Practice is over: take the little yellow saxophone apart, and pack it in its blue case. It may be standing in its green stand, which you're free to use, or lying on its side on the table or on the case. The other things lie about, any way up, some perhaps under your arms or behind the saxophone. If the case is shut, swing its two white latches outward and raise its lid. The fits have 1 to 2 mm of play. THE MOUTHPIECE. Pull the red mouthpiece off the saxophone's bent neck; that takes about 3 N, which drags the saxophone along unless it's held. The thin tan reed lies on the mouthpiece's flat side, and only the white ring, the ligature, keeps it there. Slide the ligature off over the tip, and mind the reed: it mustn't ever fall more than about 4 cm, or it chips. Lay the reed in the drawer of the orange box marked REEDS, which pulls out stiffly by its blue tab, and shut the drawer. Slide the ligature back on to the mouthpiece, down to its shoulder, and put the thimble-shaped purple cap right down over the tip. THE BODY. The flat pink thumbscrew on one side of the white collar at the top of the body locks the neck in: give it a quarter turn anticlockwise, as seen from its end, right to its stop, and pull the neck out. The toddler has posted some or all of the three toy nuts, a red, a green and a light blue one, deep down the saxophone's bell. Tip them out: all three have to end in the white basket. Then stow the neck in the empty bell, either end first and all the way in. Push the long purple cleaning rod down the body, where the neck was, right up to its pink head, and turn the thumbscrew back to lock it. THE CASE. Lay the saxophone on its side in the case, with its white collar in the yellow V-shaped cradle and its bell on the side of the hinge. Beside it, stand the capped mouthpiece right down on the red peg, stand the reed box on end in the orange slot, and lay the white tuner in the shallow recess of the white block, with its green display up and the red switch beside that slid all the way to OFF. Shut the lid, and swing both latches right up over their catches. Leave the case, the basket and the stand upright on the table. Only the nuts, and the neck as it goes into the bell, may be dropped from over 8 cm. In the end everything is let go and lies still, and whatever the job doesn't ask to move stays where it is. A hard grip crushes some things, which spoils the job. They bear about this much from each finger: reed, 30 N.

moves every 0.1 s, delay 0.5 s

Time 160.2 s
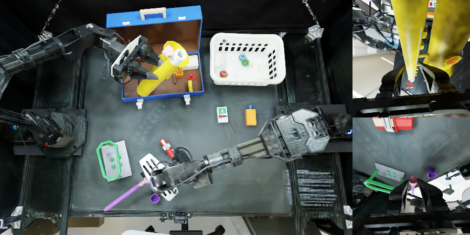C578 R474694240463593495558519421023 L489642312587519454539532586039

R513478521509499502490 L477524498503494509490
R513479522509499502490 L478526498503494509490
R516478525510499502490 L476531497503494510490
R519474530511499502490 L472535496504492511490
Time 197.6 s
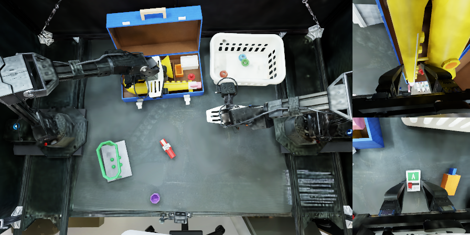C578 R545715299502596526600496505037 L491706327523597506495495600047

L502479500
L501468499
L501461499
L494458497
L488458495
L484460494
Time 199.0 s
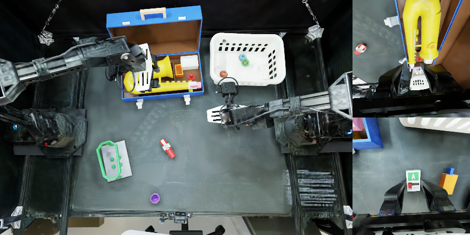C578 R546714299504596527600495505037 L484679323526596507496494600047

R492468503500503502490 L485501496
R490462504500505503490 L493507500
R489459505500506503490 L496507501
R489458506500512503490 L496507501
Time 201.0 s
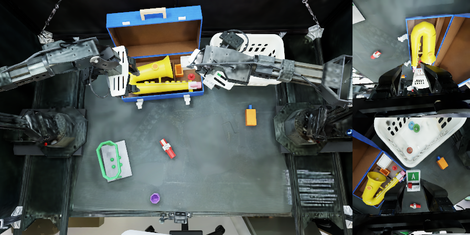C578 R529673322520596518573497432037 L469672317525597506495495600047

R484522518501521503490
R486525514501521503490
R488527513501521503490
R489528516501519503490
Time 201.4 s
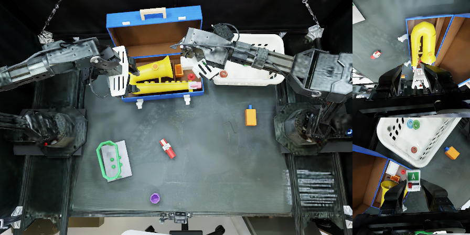C578 R522676332523596513555498417037 L469672317525597506495495600047

R489526520501516504490
R491516517501511504490
R492509518501506503490
R492505518500502503490
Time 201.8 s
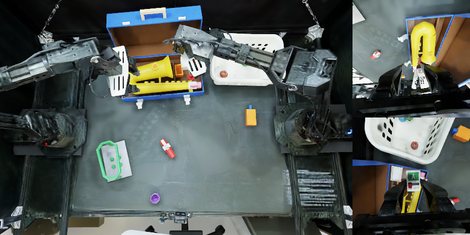C578 R517688338526596506526499404037 L469672317525597506495495600047

R492504519
R493502517
R493498512
R493495510501499503490
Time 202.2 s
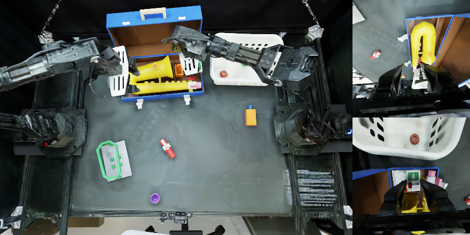C578 R515699344526596502509499400037 L469672317525597506495495600047

R494493510501499503490
R494493510501499503490
R495493510
R495493510
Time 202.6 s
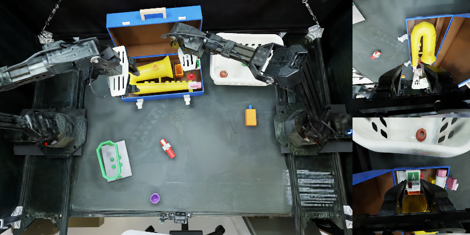C578 R514703350526597500506499400037 L469672317525597506495495600047

R495492510
R495491509
R496490507
R496490505
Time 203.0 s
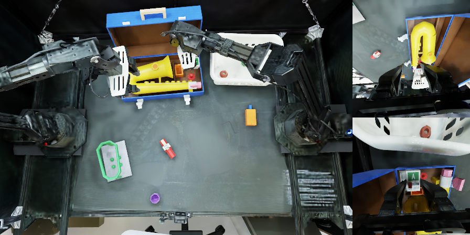C578 R514705352526597500506498400037 L469672317525597506495495600047

R495490503
R495489502
R495489502
R496489502
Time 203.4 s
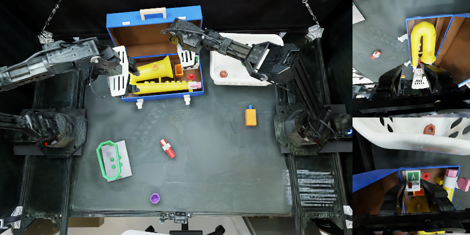C578 R513706355526597500506498400037 L469672317525597506495495600047

R496490501
R497491501
R497492500
R498494500
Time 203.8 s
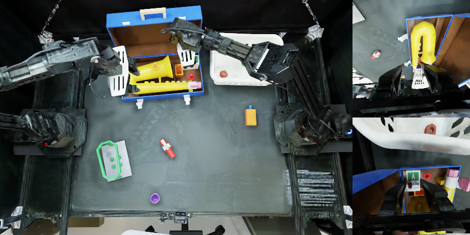C578 R513706355526597500506498400037 L469672317525597506495495600047

R499496500
R499498499
hold
hold
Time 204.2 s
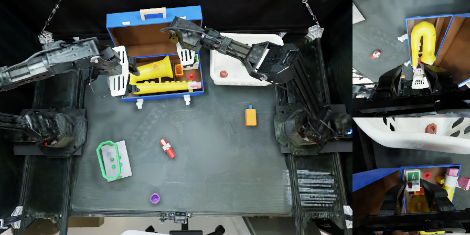C578 R513705355525597500507499400037 L469672317525597506495495600047

hold
R500503501500500499490
R499505502499499499490
R499508502
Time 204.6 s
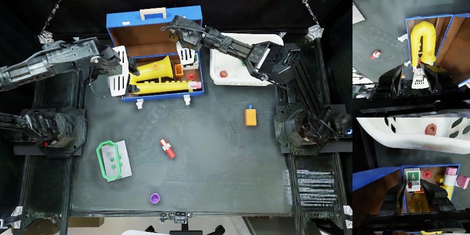C578 R512704355524597501507499400037 L469672317525597506495495600047

R500512501498500498490
R501512500498500497490
R502511500498500497490
R502510500
R502510499
R502509500
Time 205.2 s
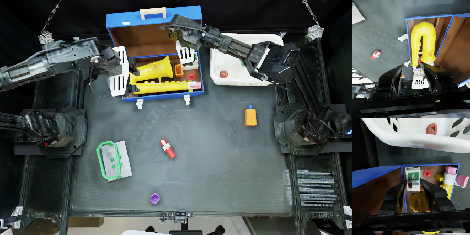C578 R512703356523597502508500400037 L469672317525597506495495600047

R502509500
R501507500
R501503500
R501502500
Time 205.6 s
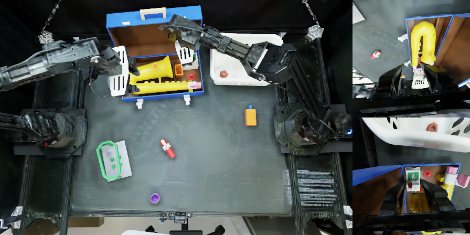C578 R511703356524597501508499400037 L469672317525597506495495600047

hold
hold
R501502501
R501503500
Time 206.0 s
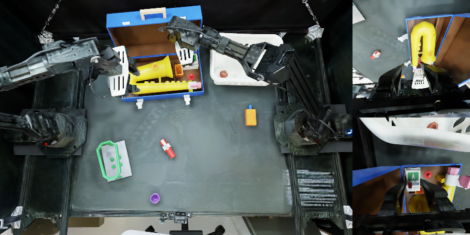C578 R512705356525597500508498400037 L469672317525597506495495600047

R500503500
R501504500
R501506500
R501506500
R502507499
R503507499499501500490
R503507499
R503507499
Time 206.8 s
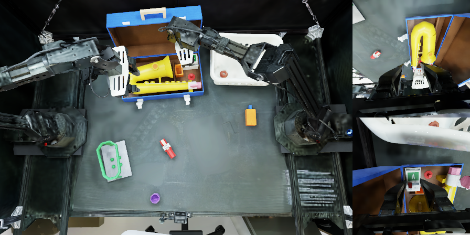C578 R511706356525597500508498400037 L469672317525597506495495600047

R503505500
R502503500
R502504500
R502503500
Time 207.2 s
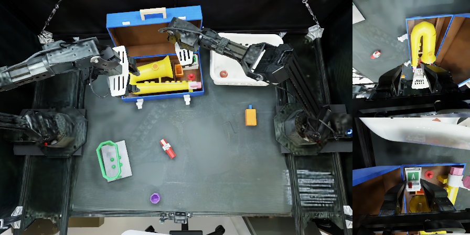C578 R511707356525597500508498400037 L469672317525597506495495600047

R503504500
R503504500
R503504500
R502503500
R502503500
R503504500
R503504500
R502503500
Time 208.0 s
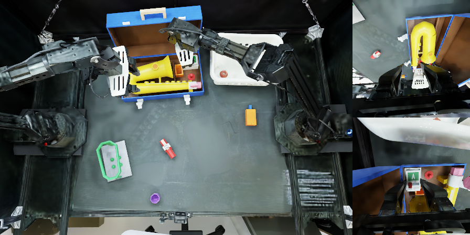C578 R511708356525597500508498400037 L469672317525597506495495600047

R502503500
R502503500500501500514
R502503500500501500506
R502503501
R502504502
R502504502
R503503502
R502503502
R502503501
R502502500
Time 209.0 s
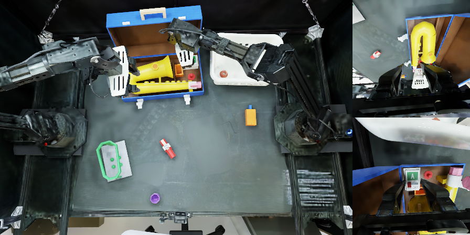C578 R511708355524597500508498400042 L469672317525597506495495600047

R503500500
R502497500
R502494500
R502491500
R501490501
R497488503
R493489505
R492493506
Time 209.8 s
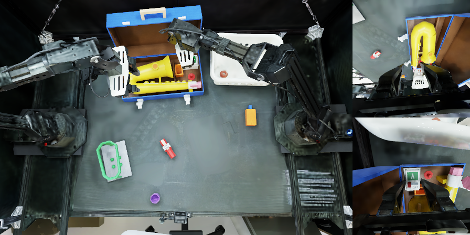C578 R511708355524597500508498400042 L469672317525597506495495600047

R492496507
R493496507
R495497506
R497496505
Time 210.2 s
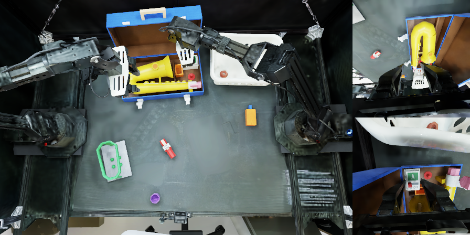C578 R512706356525597499507497400042 L469672317525597506495495600047

R498497504
R498497504
R498496504
R499497503
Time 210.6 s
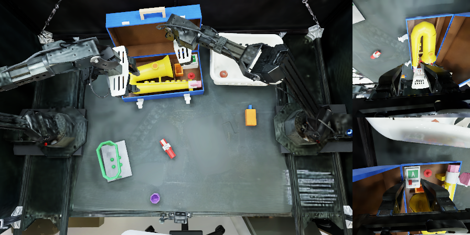C578 R510705357526597499507497400042 L469672317525597506495495600047

R499498501
hold
R499499499
hold
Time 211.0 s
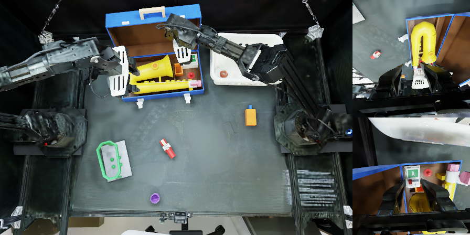C578 R510705358525597499507497400042 L469672317525597506495495600047

hold
R500500499500499500460
R500500499500499500460
R500499499500499500472
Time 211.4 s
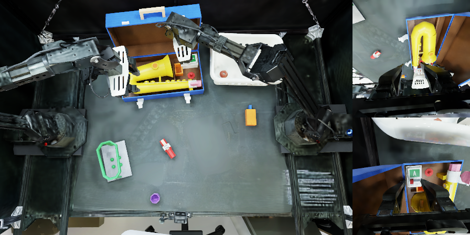C578 R510705358525597499507498400042 L469672317525597506495495600047

R500499498500500500492
R500499498500500500492
R500499498500500500492
hold
hold
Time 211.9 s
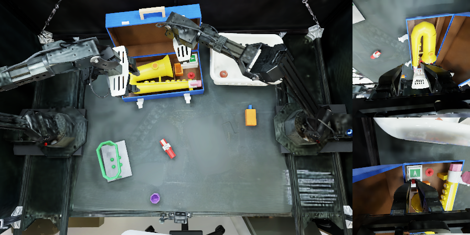C578 R510705359524597500507498400009 L469672317525597506495495600047

hold
hold
hold
hold
R500501499
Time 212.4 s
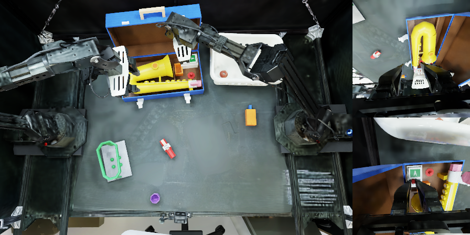C578 R510705359524597500508498400009 L469672317525597506495495600047

R499502500
R500503499
R500504497
R500504494
R500504491
R501504490
R501503489
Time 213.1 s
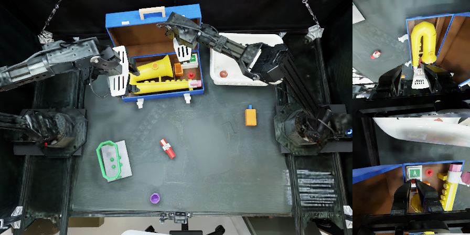C578 R510705359524597500508498400009 L469672317525597506495495600047

R501504489
R501504490
R500504492
R500503491
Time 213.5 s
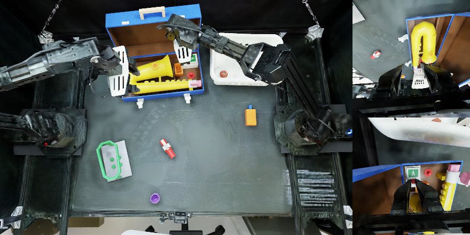C578 R510705358524597501507499400009 L469672317525597506495495600047

R500503489
R499503489
R499503491
R498503492
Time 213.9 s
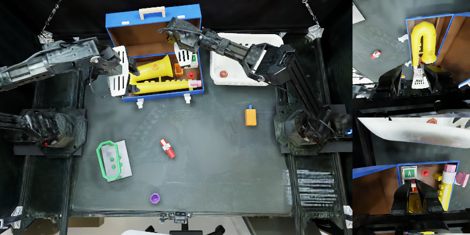C578 R510705355524597501508499400009 L469672317525597506495495600047

R498504493
R498504494
R498504493
R498504494
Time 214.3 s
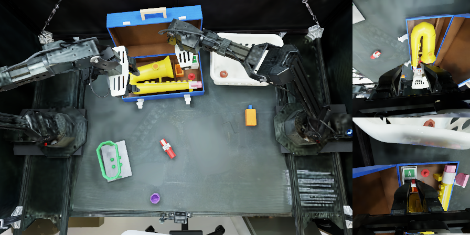C578 R511705353524597501507499400009 L469672317525597506495495600047

R498503494
R498503494
R498503494
R498503495
R498502496
R498502495
R498503496
R498502496
R498502496
R498503496
R498503496
R498503496
R498503496
R498503497
R499499500499499500518
R500496502500500500518
R499492506500499500514
R498488514
R499489516
R501492516
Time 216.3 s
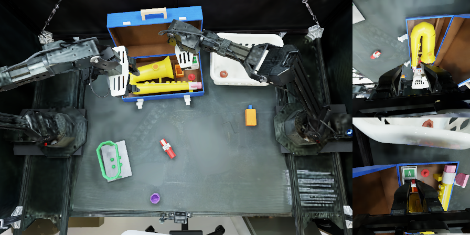C578 R511705353524597501506499400010 L469672317525597506495495600047

R503495516
R502496515
R503496516
R503496516
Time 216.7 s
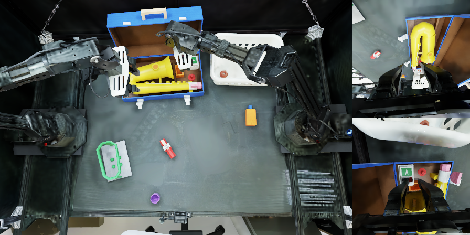C578 R510704350525597499508497400026 L469672317525597506495495600047

R503496514
R503497511
R503499508
R502500504
